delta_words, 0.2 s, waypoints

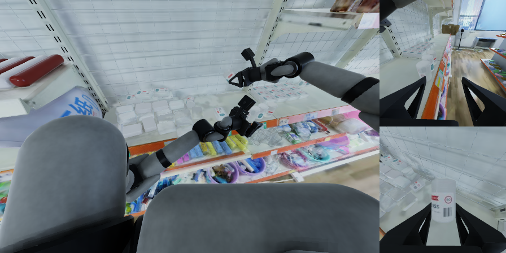R 221 272 580, -59 53 62, 73 0 69, 47. L 271 345 372, 92 15 36, 37 -3 -93, 77. Base. Camera 434, 0 72 69, 100 -1 0

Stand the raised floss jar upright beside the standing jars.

R right 32 near 12 tipaway 2 cw 1 tipleft 2 close 17 L left 10 up 8 away 13 tipnear 3 tipright 2 open 1
